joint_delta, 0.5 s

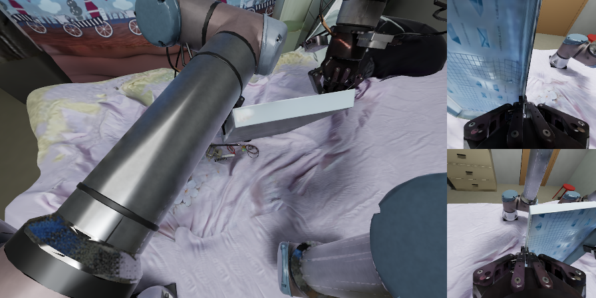R joints 70 -82 80 -53 -89 -10, 405 -279 371, -52 21 -83, 20 97 12, 4. L joints 51 -70 75 -70 -112 -40, 427 -24 314, -53 -5 -85, -12 99 2, 4. Camera 162 36 785, 40 -9 -91, -21 -98 0

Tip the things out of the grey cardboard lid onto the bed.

R323370740142558319497 L378504577168668365496
